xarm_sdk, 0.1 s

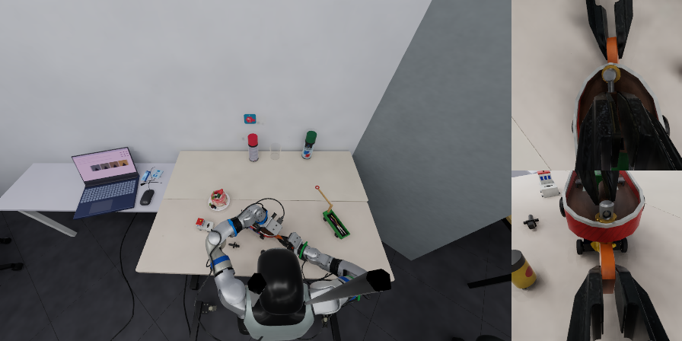R 268 -44 55, 55 78 -30, 81 -58 -1, 10. L 294 -5 106, -7 -42 -91, -76 61 -23, 9. Camera -72 47 1008, 63 2 -78, 0 -100 -3
right.set_servo_cartesian([267.9, -44.1, 55.2, -177.6, -72.3, 52.1])
right.set_gripper_position(101)
left.set_servo_cartesian([294.4, -4.6, 105.9, -165.9, -21.1, -134.0])
left.set_gripper_position(90)

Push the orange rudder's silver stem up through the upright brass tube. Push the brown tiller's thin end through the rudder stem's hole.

right.set_servo_cartesian([267.8, -44.1, 55.1, -177.4, -72.3, 52.1])
right.set_gripper_position(0)
left.set_servo_cartesian([292.9, -7.0, 105.8, -165.9, -21.2, -134.1])
left.set_gripper_position(0)
